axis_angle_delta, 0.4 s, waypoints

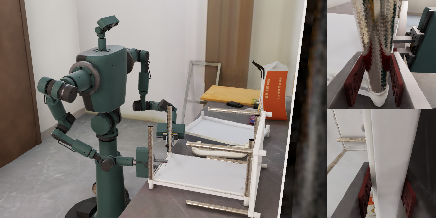R 387 -125 38, 98 22 0, 0 0 -100, 21. L 372 -18 93, 24 -92 -32, -97 -25 0, 21. Camera 942 -1676 929, -32 88 -34, 94 34 0

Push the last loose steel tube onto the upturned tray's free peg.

right rotation: 0.96 0.20 -0.20 0.2; gripper: 0.0
left position: 0.0 0.0 -0.9; rotation: 0.85 -0.51 0.13 0.4; gripper: 1.7
